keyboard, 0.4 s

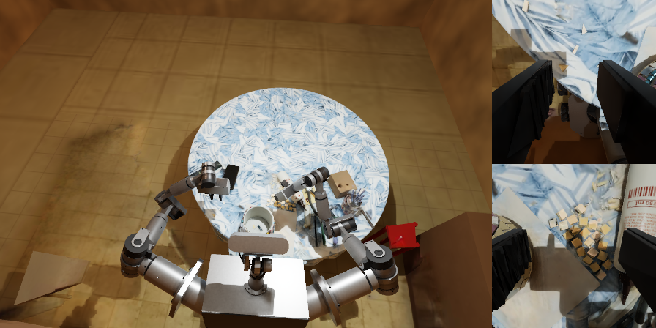R 177 1200 532, -24 94 23, 81 6 58, 72. L -153 1183 509, 1 100 -1, 99 -1 -10, 35. Camera 1351, -1 86 51, 100 1 0

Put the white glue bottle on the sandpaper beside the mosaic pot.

R> d54 f49 w62 k7 e6 x1 L> x1
